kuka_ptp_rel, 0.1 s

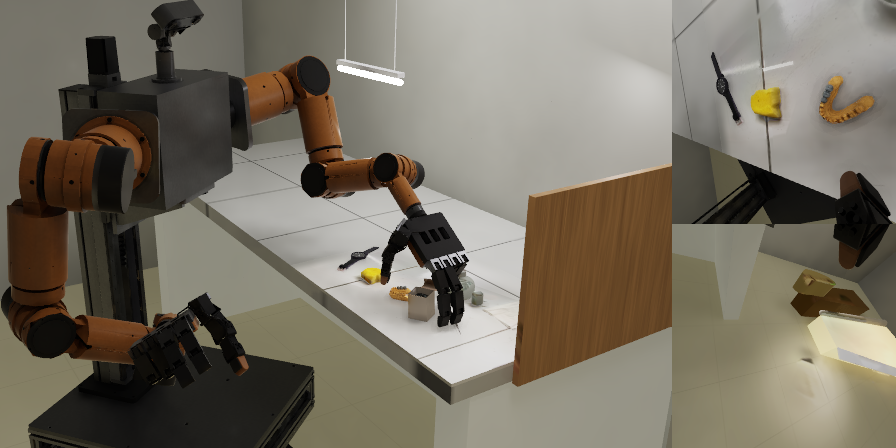R joints 85 -99 55 69 -104 -126 -44, 335 -547 119, 77 0 -64, 1 100 0, 150, tips -94 -46 167, -184 -207 115, -160 -231 111, -37 -90 42, -19 -109 35. L joints -119 -106 -107 81 -7 -56 -155, 513 73 54, -55 6 -83, 83 12 -54, 150, tips -95 47 166, -181 205 117, -159 228 105, -37 91 43, -18 109 35. Camera 949 -1612 854, -33 88 -34, 94 35 0

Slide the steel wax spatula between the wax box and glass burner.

L: PTP_REL {A1 0.65, A2 0.13, A3 0.02, A4 1.28, A5 -0.33, A6 -0.74, A7 0.11}
L: GRIP(150.0)
